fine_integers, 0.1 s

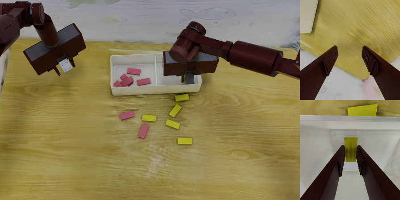R 563 -118 32, -1 -1 -100, -10 99 -1, 19. L 552 272 112, 0 1 -100, -59 80 0, 45. Camera 67 -14 1143, 35 1 -94, 3 -100 0
56350,-11825,3207,1567,-31267,131,1905,55231,27207,11167,-9812,29798,95,4527

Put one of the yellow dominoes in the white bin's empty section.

56362,-11793,2204,1503,-31315,63,1534,55233,27213,11166,-9812,29797,97,4490
